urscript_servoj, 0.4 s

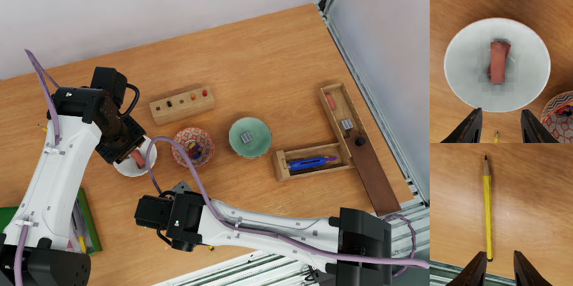R joints 62 116 92 -68 0 41, 179 23 72, -2 -3 -100, 35 -94 2, 24. L joints -22 127 119 -83 2 -51, 395 135 117, -2 -3 -100, 47 -88 2, 34. Camera 153 -3 759, 29 -9 -95, -29 -96 0
servoj([1.0776, 2.0184, 1.6031, -1.1915, 0.0042, 0.7083]) # right
rq_move(188) # right
servoj([-0.3883, 2.2112, 2.0813, -1.4411, 0.0380, -0.8893]) # left
rq_move(162) # left

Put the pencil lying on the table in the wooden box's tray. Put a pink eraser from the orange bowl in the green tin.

servoj([1.0860, 2.0232, 1.6070, -1.1700, 0.0105, 0.7244]) # right
rq_move(189) # right
servoj([-0.3824, 2.2352, 2.0723, -1.4219, 0.0038, -0.8638]) # left
rq_move(160) # left
